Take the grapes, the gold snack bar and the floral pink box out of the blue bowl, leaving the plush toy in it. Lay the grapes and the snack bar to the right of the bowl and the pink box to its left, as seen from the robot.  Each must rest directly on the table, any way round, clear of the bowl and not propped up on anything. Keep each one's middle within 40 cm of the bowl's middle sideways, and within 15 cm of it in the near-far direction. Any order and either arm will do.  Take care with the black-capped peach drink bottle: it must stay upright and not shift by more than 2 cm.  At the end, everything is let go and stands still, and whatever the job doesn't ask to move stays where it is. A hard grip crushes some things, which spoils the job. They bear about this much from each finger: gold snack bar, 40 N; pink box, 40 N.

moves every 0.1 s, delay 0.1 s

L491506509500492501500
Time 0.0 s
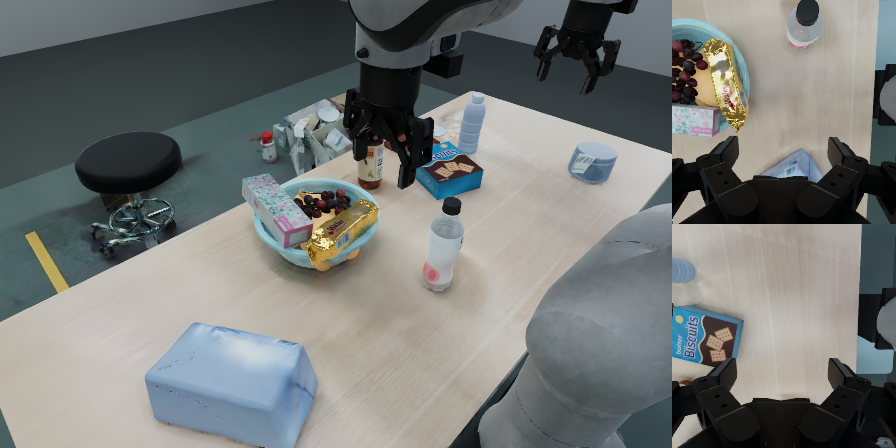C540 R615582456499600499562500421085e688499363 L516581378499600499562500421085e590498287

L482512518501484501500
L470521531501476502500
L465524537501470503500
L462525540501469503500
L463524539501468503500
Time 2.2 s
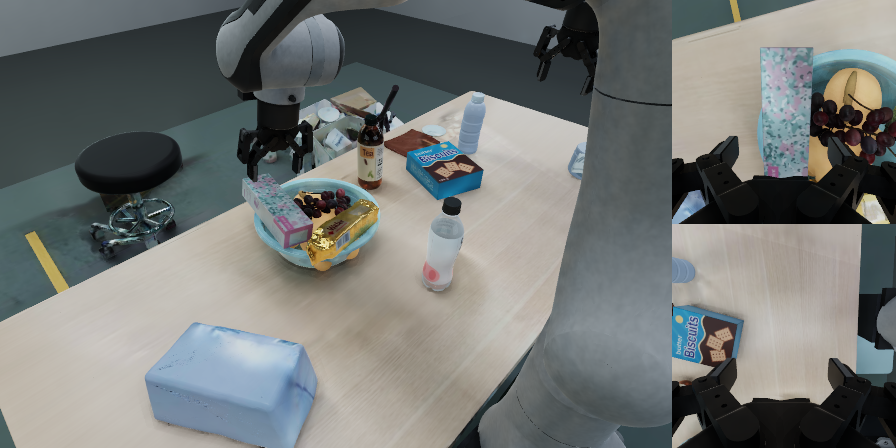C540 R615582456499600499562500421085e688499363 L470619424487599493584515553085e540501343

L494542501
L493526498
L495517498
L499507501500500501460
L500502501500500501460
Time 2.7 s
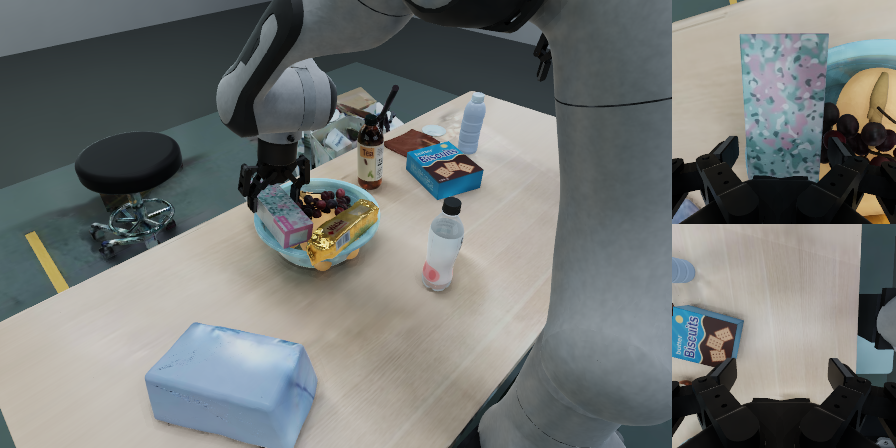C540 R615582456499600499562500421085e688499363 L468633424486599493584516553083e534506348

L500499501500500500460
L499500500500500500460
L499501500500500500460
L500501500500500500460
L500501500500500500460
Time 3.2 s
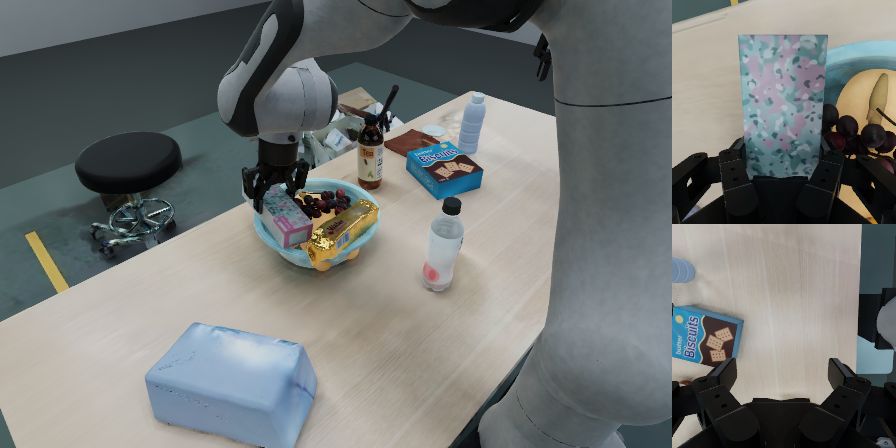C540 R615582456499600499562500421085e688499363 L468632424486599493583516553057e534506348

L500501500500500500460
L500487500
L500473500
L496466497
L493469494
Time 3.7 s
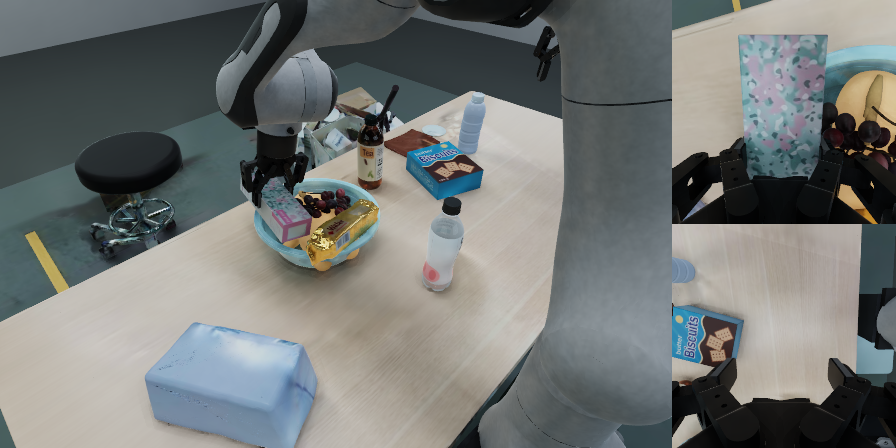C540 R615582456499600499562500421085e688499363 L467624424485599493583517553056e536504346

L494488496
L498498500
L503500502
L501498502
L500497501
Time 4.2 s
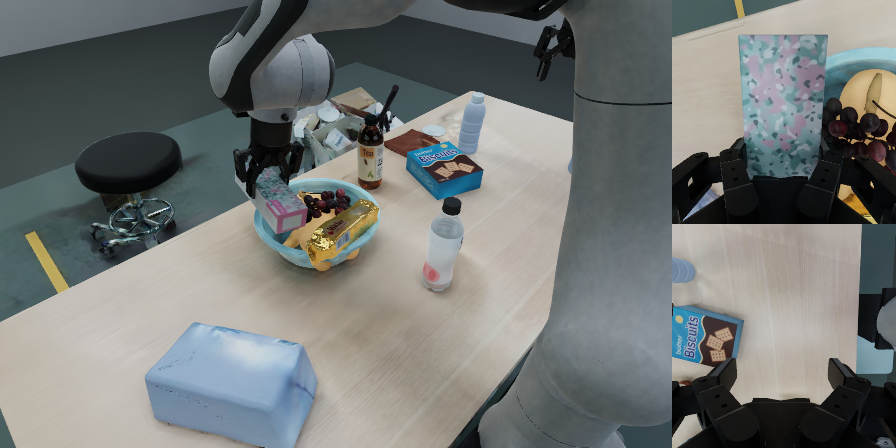C540 R615582456499600499562500421085e688499363 L466622423486599492584516552056e537503344

hold
hold
hold
R488504494 L490499493501500498490
R476507489500499500500 L479499486501500497490
R457513481500498500500 L461500476502500495490
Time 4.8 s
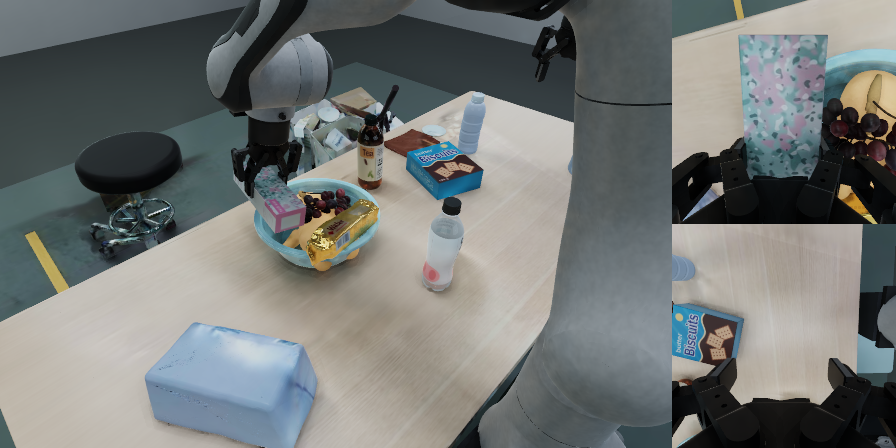C540 R612583455499600500562500422085e687498364 L463621421487599493584515553056e536503344

R449516479500498500500 L455502473503500494490
R445516477500497500500 L454509474504500493490
R447516478 L455514474504500493490
R447515478500498500500 L463529480503501494490
R446516478500497499500 L469540484502501496490
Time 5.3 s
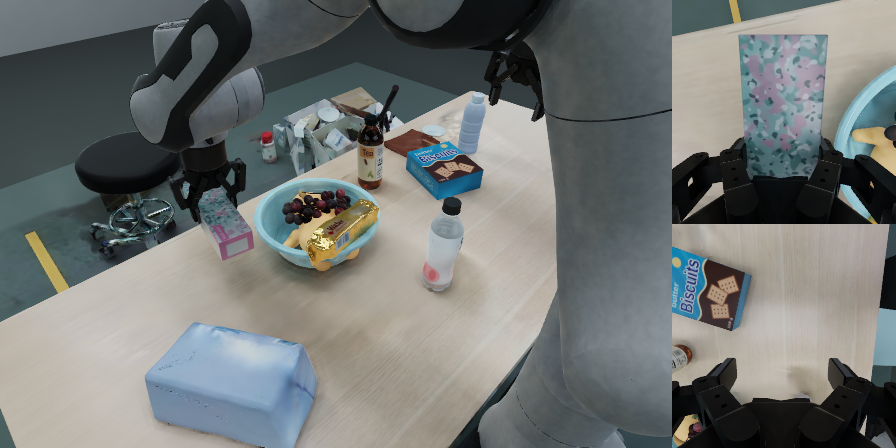C540 R583592442499600500567501425085e676493376 L438627405499600499585501553056e524510342

R445516477500498499500 L483550493
R446516478499498500500 L490551498
R447516478500497500500 L496540501
R447515478 L497529500
R446515478500498500500 L498516500
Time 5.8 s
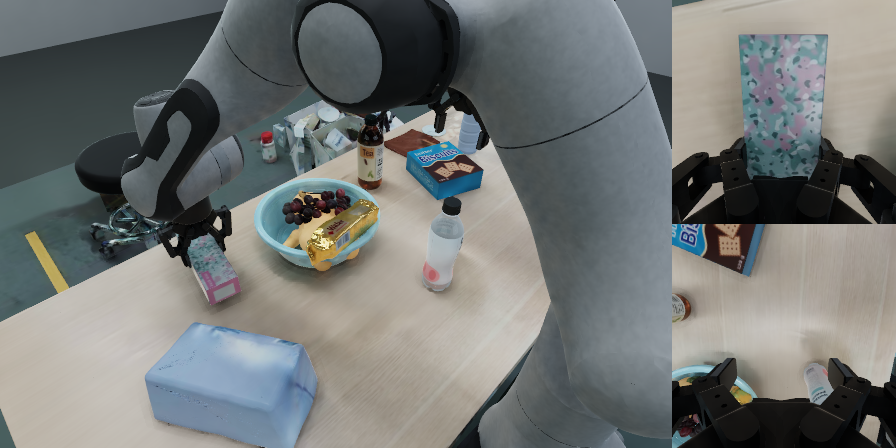C540 R557599431500600500570500429085e659491388 L434649403501600501585499553056e513520345

R446516478500497500500 L498511500
R446517479500497499500 L498506500499500501523
R445516477 L498502500499500501523
R445515478500498500500 L498501500499500501523
R447515479501497499500 L499501500500500500517
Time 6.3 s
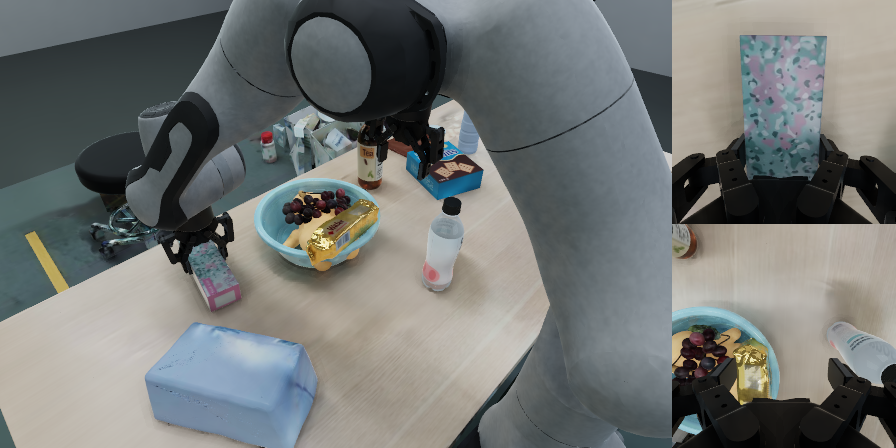C540 R525608417499600499574500433085e635497402 L434652403501600500585499553071e512523346

R449515479 L499501500500500500508
R450514479501498499500 L500501500
R463510487
R476507492
R490502499
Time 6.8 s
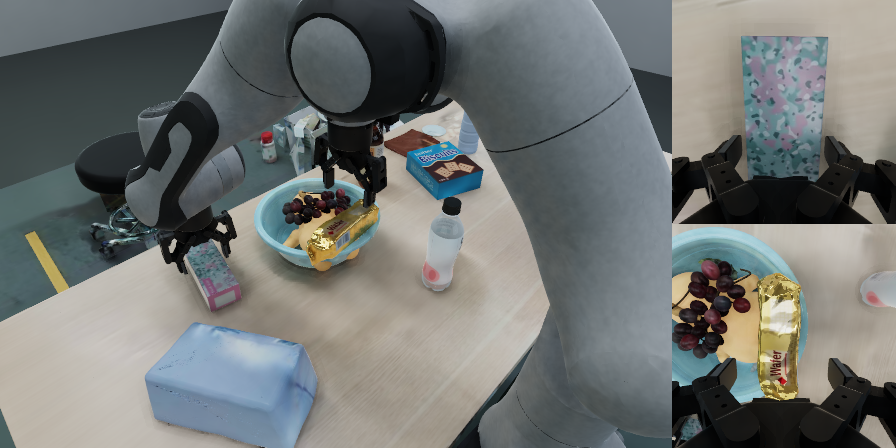C540 R505615408500600500576500435085e617508408 L433652403501600500585499553079e512523346

R497501500
hold
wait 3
R500512500 L500488500
R499523500500502500500 L500475500
R497537499 L500455499
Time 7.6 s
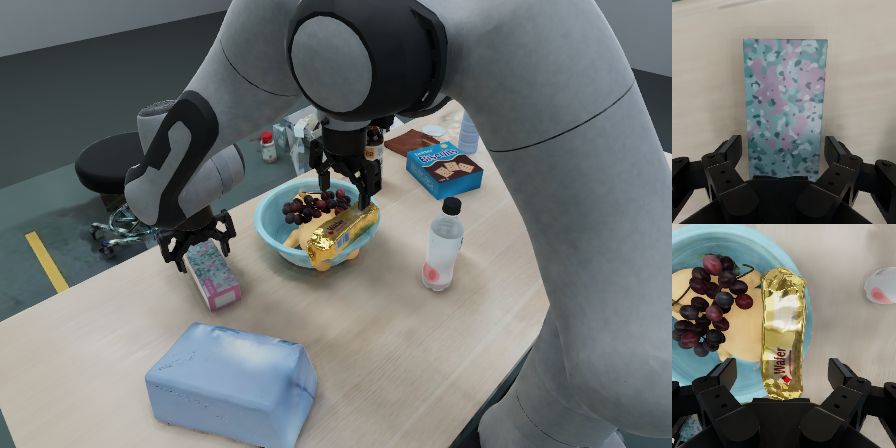C540 R504618408501600500576500435085e614510409 L433650403500600500585500553079e513521345

R497541500500502501500 L501445498
R498532500 L494449490
R499522500 L487458482
R499513500 L475473472
R499512500 L470479469
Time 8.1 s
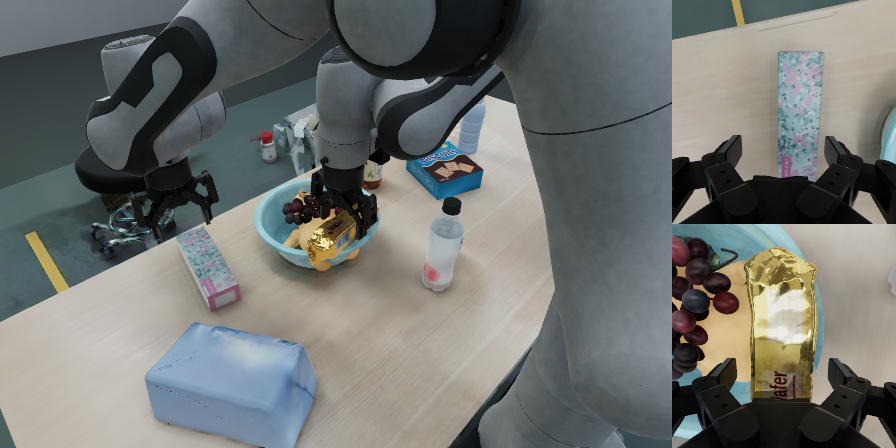C540 R503634407500600500574500433085e609516411 L428626398500600500585500553079e519512340

R499508500500500500460 L477487477
R499503500500500500460 L486491486
R498499500500500500460 L496497497
R499500500500500500460
R500500500500500500460
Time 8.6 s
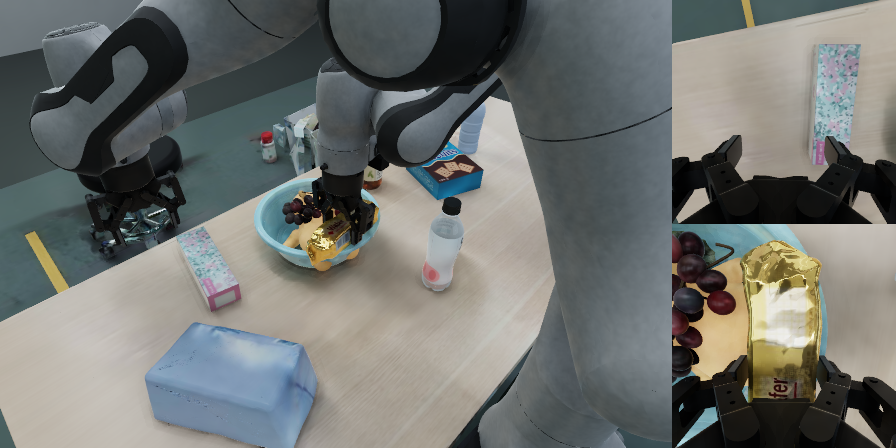C540 R503636407500600500574500433054e608517411 L419620389500600500585500553079e517513337

R500500500500500500460
R500501500500500500460
R500501500500500500460
R500487500500500500460
R500473500
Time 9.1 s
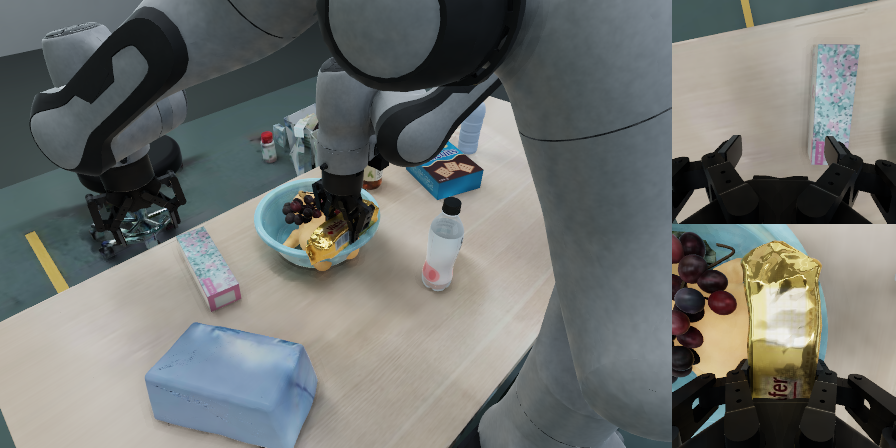C540 R503636408500600500574500433046e608516411 L419620389501600500585499553079e517513337

R504465502
R509469505
R508488504
R503498501
R499500498
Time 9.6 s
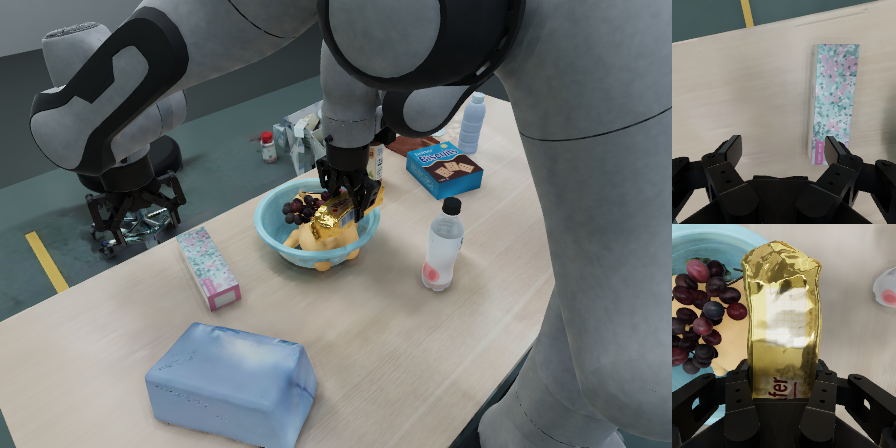C540 R505625409501600501574500433046e613511409 L419620389501600500585499553079e517513337

R499498499
R499498500
hold
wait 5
R512500508
R523500516500499500490
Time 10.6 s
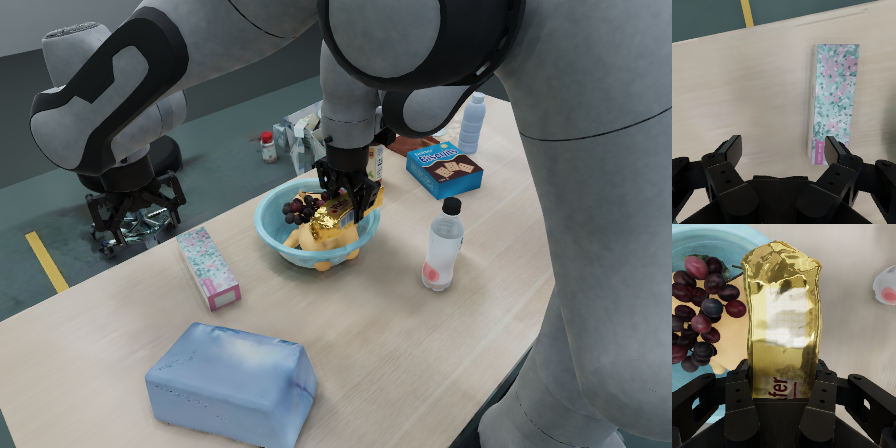C540 R506624409500600500574500433046e616509409 L419620389501600500585499553079e517513337

R539500527500497500490
R546500530500497501490
R550500532500498501490
R550499532500497501490
R548503531499497500490
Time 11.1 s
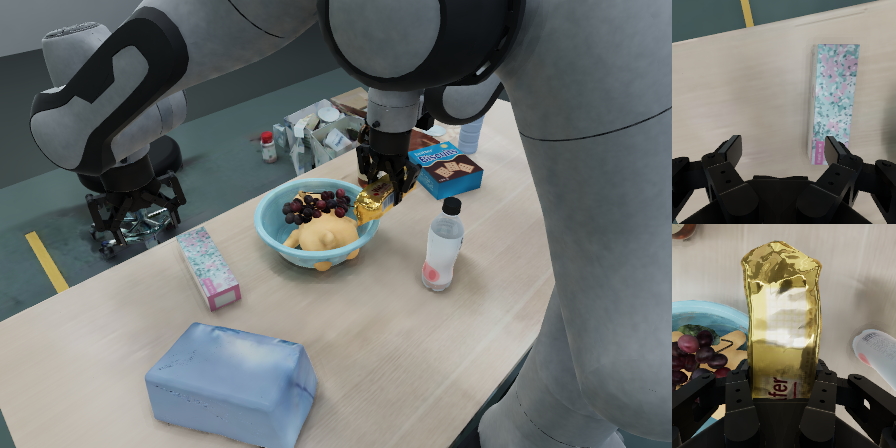C540 R530624426500600501577500437046e628501409 L419620389501600500585499553079e517513337

R546508531499497501490
R537523525
R528534519500498501490
R513549508
R504556505
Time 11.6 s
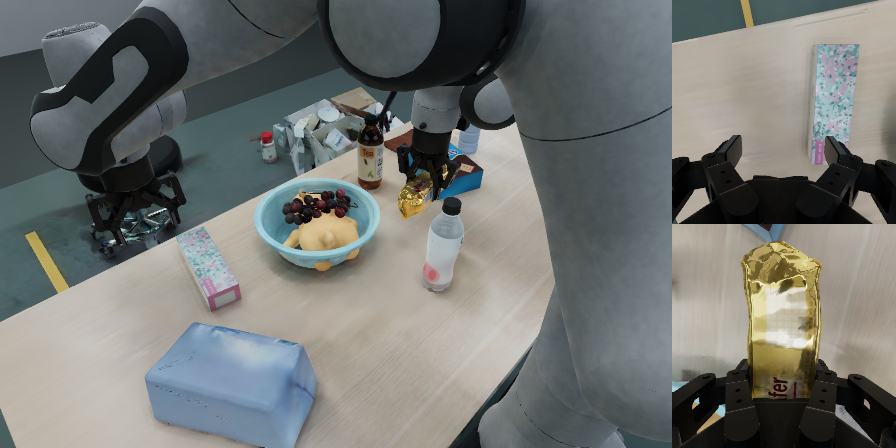C540 R549638437500600499580500440046e633499411 L419620389501600500585499553079e517513337

R498548502
R497535501
R496517502
R498512501
R499507501501500500524
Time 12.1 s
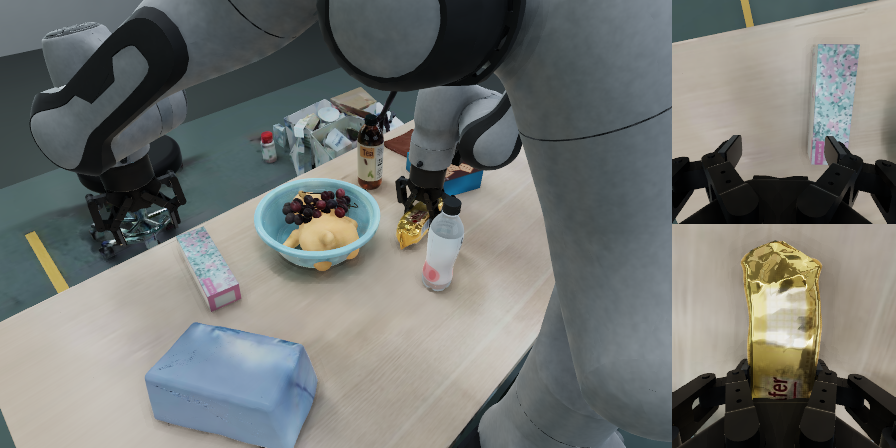C540 R549655437500600499580500440046e624506419 L419620389501600500585499553079e517513337

R499502502501500500524
R499501501501500500524
R499501501500500500517
R499501500500500500509
hold
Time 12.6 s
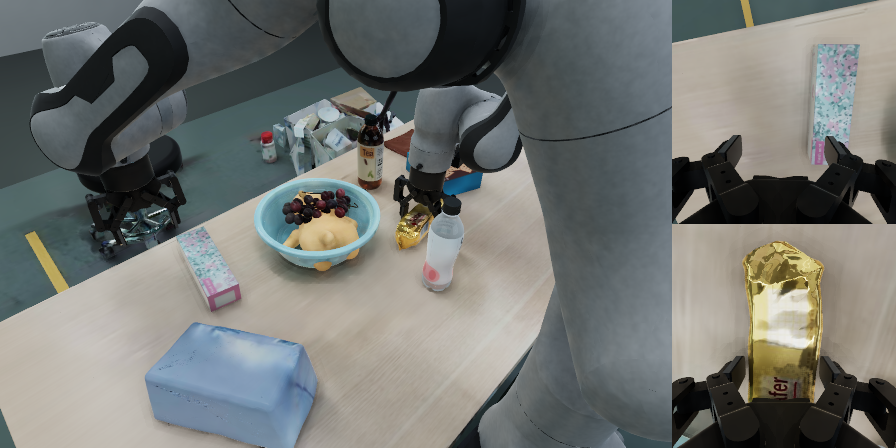C540 R549655438499600500580500440070e624507419 L419620389501600500585499553079e517513337

hold
hold
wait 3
R500487500
R500473500
R499451499
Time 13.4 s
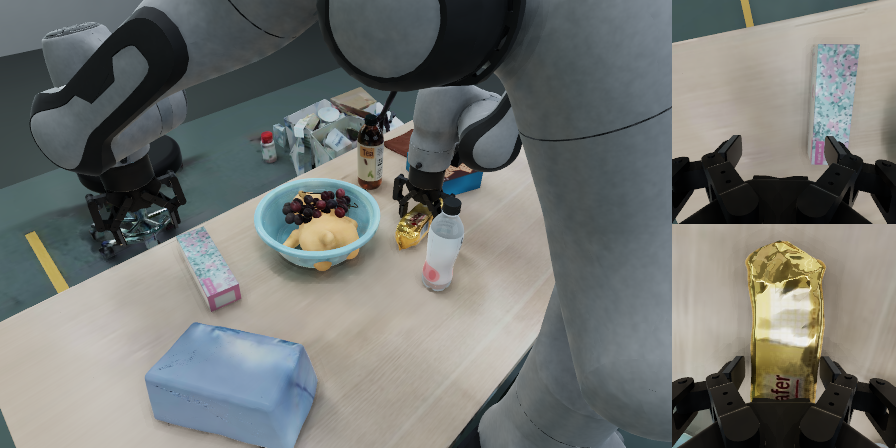C540 R548652438499600500580501440070e625506418 L419620389501600500585499553079e517513337

R499441498
R486447496501504499500
R474459495502507498500
R455478492504511497515
R446487493505515497515
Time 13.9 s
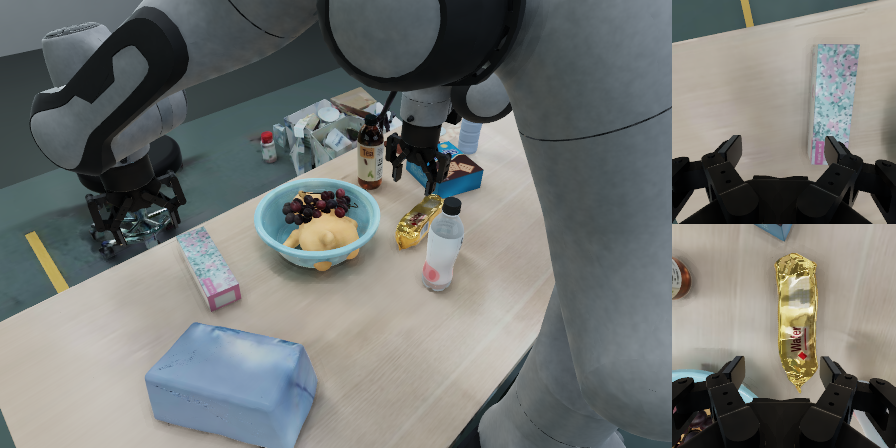C540 R539627436500600503575502433072e633499409 L419620389501600500585499553079e517513337

R440494493506515497511
R440494493506514497500
R440491494507514497500
R440491493506515497500
R442492494506514497500
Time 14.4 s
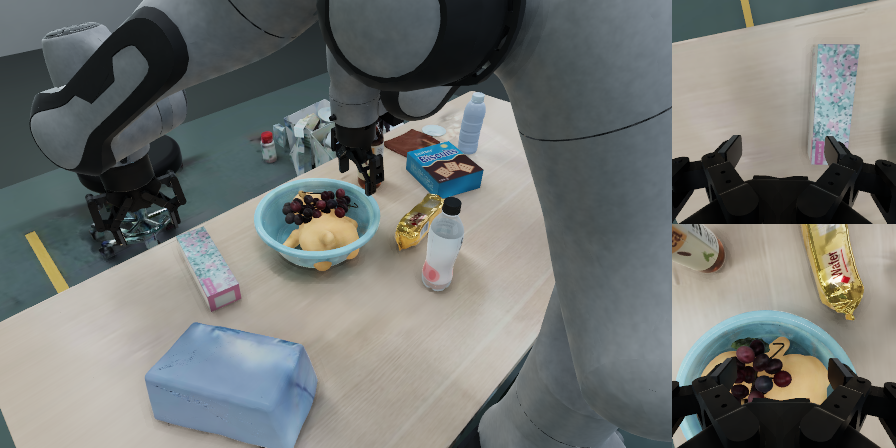C540 R508623432507599513553507416085e613512411 L419620389501600500585499553079e517513337

R445493495505513497500
R459494496504510497500
R472495498503507498500
R488496501501503499500
R497497501
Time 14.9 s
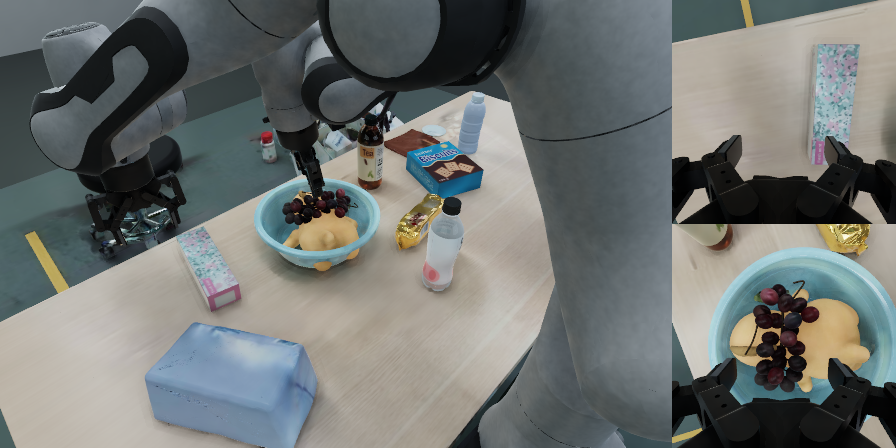C540 R487621429514597518537512408085e595532408 L419620389501600500585499553079e517513337

R501499501
hold
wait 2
R502510502
R504521504
R504535506
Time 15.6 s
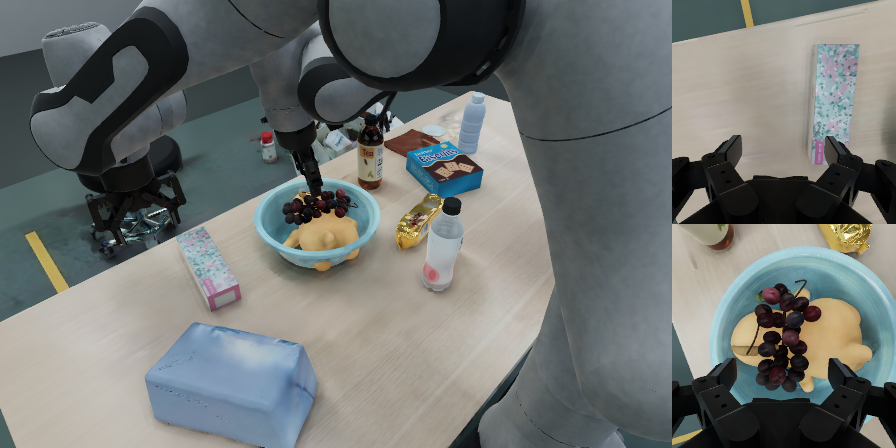C540 R487623430514597518537511408085e595534408 L419620389501600500585499553079e517513337

R504540508
R503532507
R502522505
R501512503
R501511502
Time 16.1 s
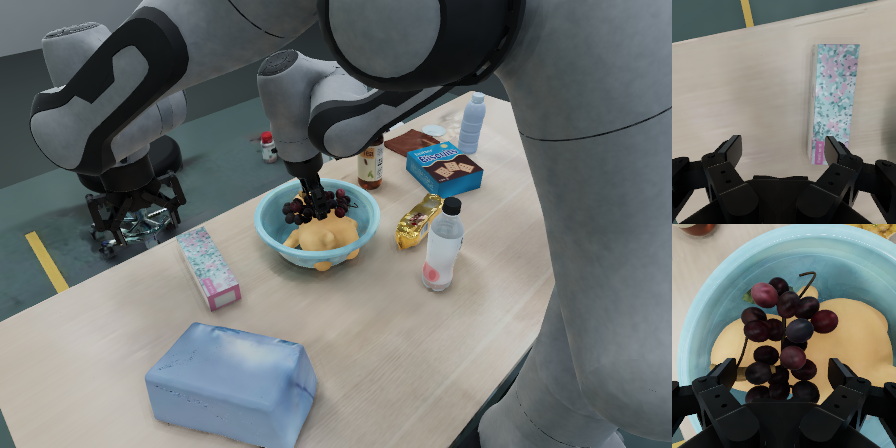C540 R489638433514597517537511408085e593537410 L419620389501600500585499553079e517513337

R500507502501500501460
R499502501501500501460
R499499501501500500460
R500502502500500500460
R500502501500500500460
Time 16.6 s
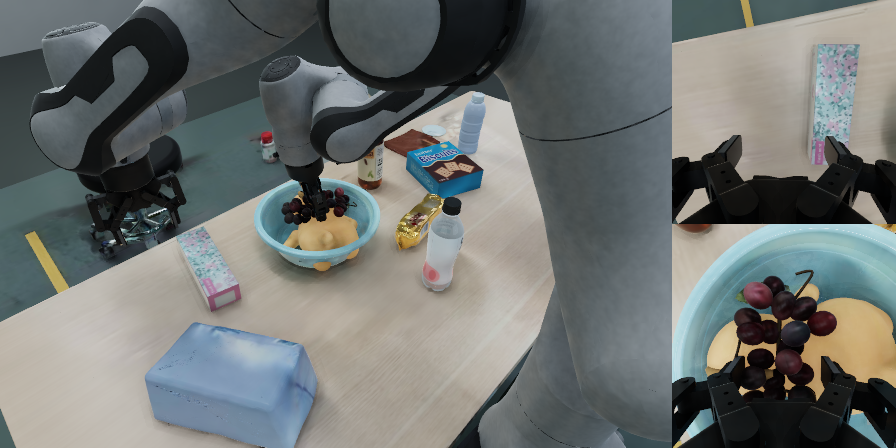C540 R489640433514597518537512408069e593538410 L419620389501600500585499553079e517513337

R500501501500500500460
R500492500500500500460
R500483500
R501470501
R503464500
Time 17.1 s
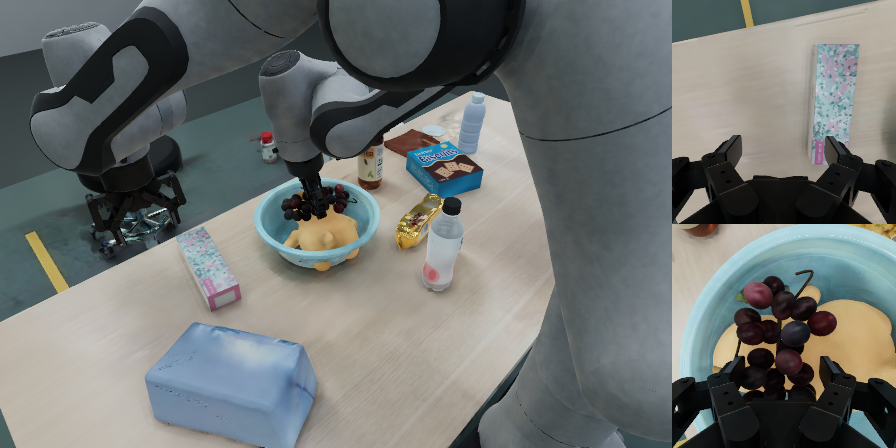C540 R489634434514597518537512408069e594536410 L419620389501600500585499553079e517513337

R506473502
R508484503
R506496502
R501498499
R499499498
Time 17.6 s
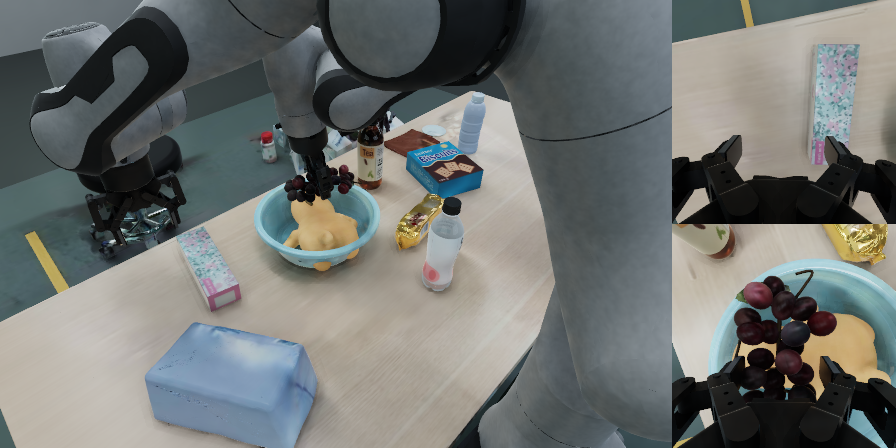C540 R492627435514597518537512408069e598530410 L419620389501600500585499553079e517513337

hold
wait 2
R514499501500496500490
R529499503499492499490
R551499506499488498490
R560499508498484497490
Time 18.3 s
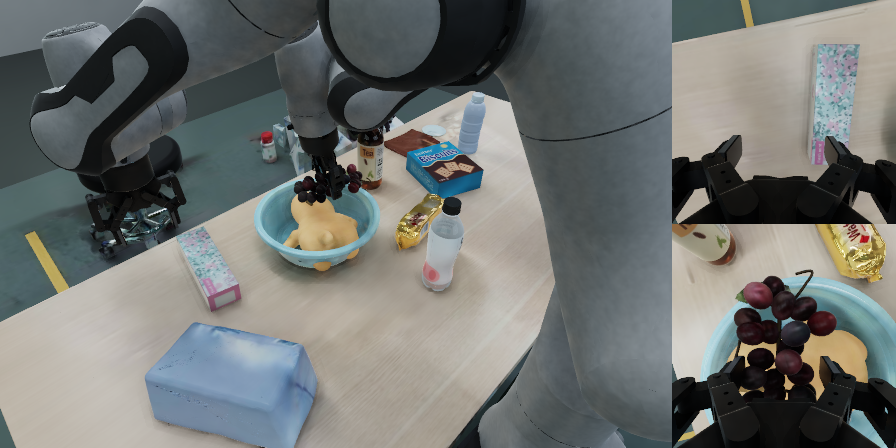C540 R502626436514597518547509412069e605521411 L419620389501600500585499553079e517513337

R562500517498483497490
R557500525498482498490
R545501540498482498490
R537504546498483498490
R524516540498487498490
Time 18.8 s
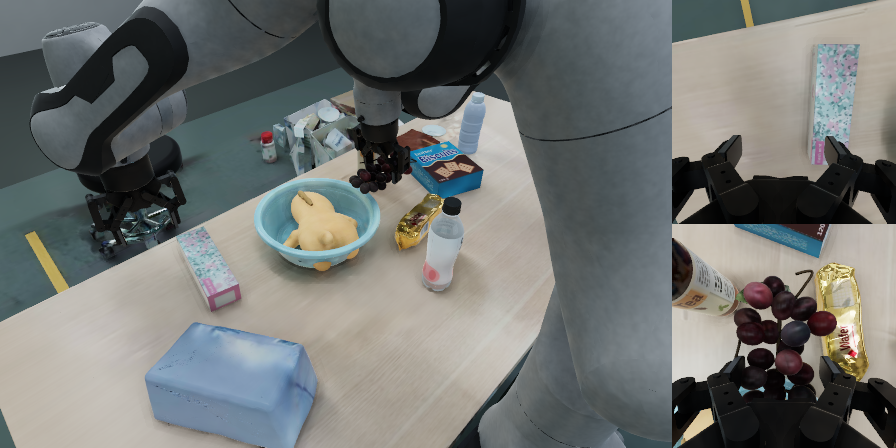C540 R530627452513597519574503433069e619508414 L419620389501600500585499553079e517513337

R518528529499491499490
R507547511500496499490
R501557505
R498550502
R498536502
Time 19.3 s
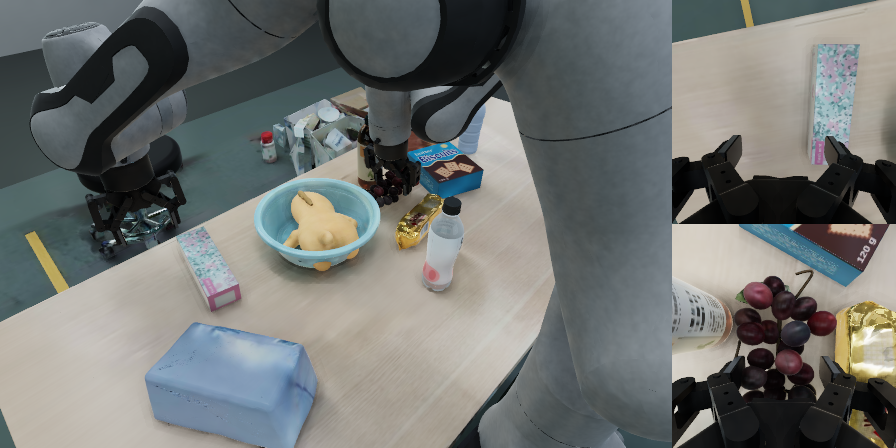C540 R535647459514597518578500438069e616513420 L419620389501600500585499553079e517513337

R498517502
R499513500
R499507501500500500516
R499502501500500500516
R500502501500500500516
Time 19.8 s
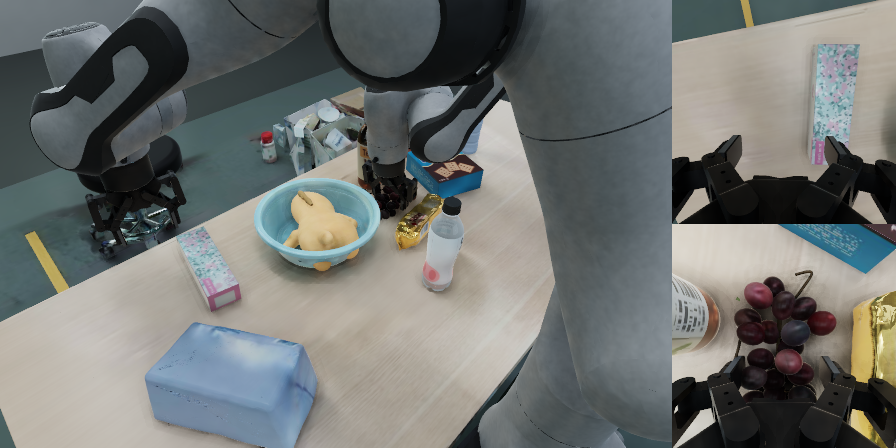C540 R535655460514597518578501438072e612518422 L419620389501600500585499553079e517513337

R500501500500499500510
hold
hold
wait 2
R500487500
R500473500
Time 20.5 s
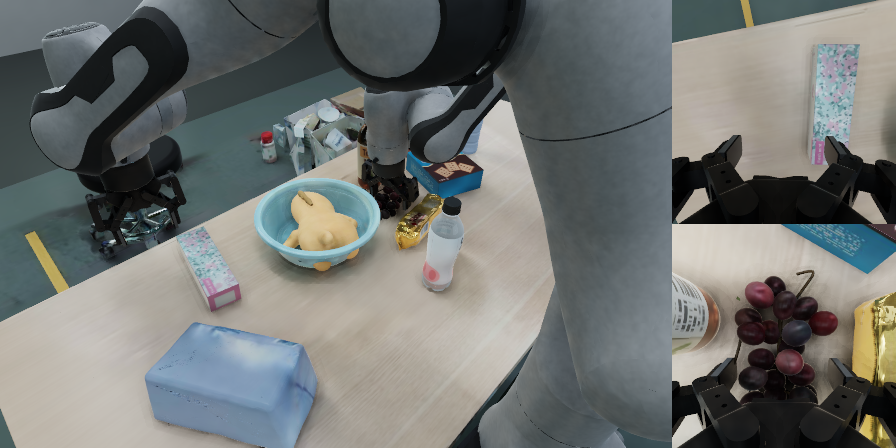C540 R534655460513597519579501439085e614516422 L419620389501600500585499553079e517513337

R501455499
R502448498
R502460498
R502474498
R502493498
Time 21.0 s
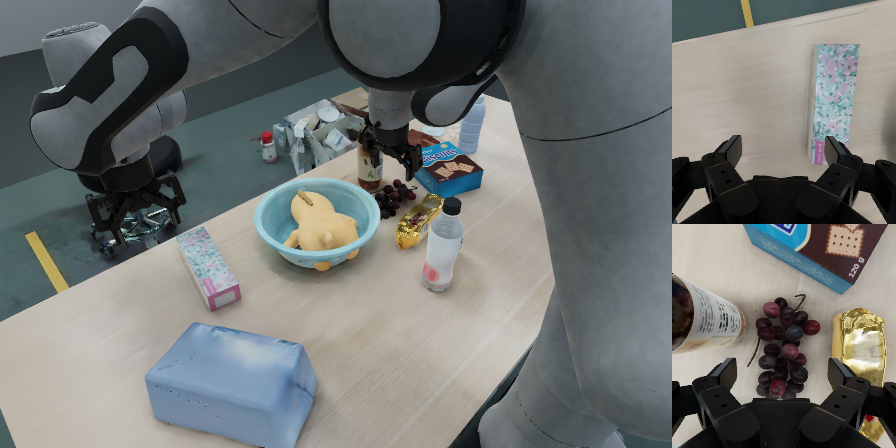C540 R534634460513597519579501439085e620508418 L419620389501600500585499553079e517513337

R501499499
hold
hold
hold
hold
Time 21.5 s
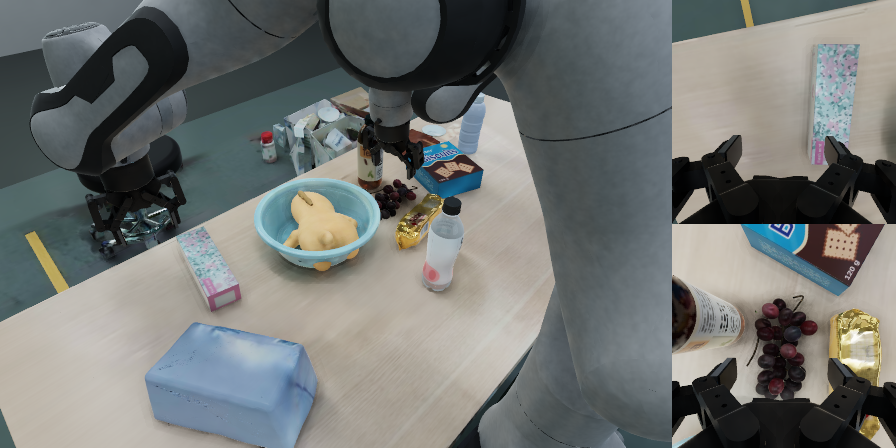C540 R534634460513597519579501439085e621508417 L419620389501600500585499553079e517513337

hold
hold
hold
hold
hold
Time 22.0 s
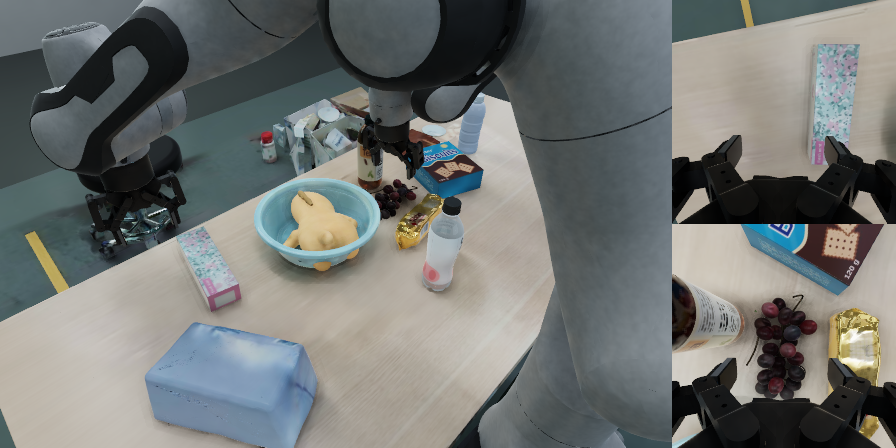C540 R534633460513597519579501439085e621508417 L419620389501600500585499553079e517513337

hold
hold
hold
hold
hold
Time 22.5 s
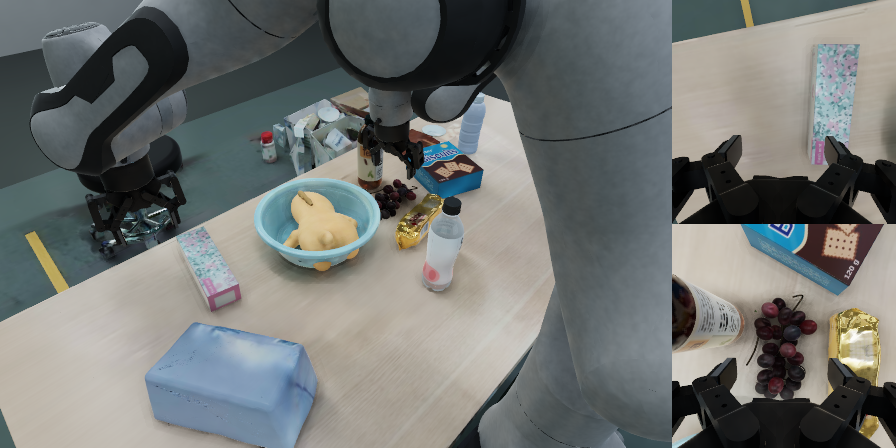C540 R534633460513597518579501439085e621508417 L419620389501600500585499553079e517513337

done
